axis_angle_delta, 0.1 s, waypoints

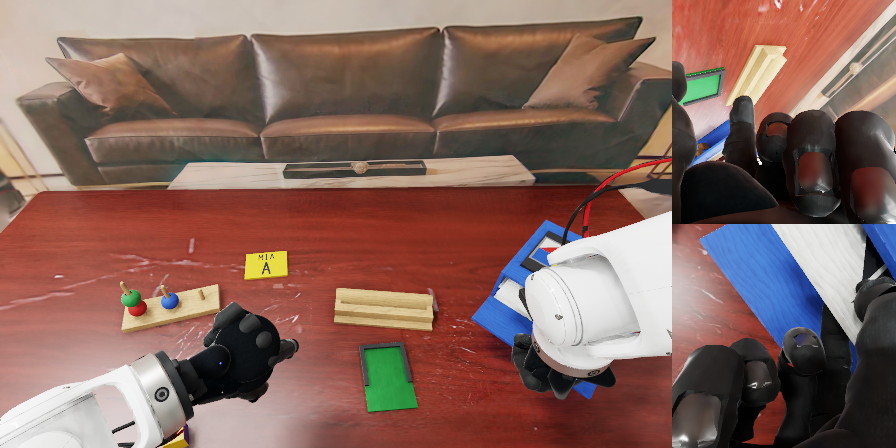R 482 -342 123, 86 -47 -21, 15 -17 97, 3, tips -43 -149 165, -19 -156 153, -30 -151 102, -14 -149 95, -3 -130 70. L 408 86 127, 22 -25 -94, 77 -55 33, 40, tips -33 131 203, -15 171 193, -1 133 118, 2 131 100, 14 126 83. Camera 165 -9 616, 73 1 -68, 1 -100 0

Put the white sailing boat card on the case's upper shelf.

right position: 0.4 -0.5 -0.2; rotation: -0.62 0.75 0.24 0.1; gripper: 0.0; thumb: 0.0 0.0 0.0; index: 0.0 0.0 0.0; ring: 0.0 0.0 0.0
left position: 0.0 0.0 0.0; rotation: 0.34 -0.12 0.93 0.2; gripper: 3.9; thumb: -0.1 0.0 0.0; index: 0.0 0.0 0.0; middle: 0.0 0.0 0.0; little: 0.0 0.0 0.0
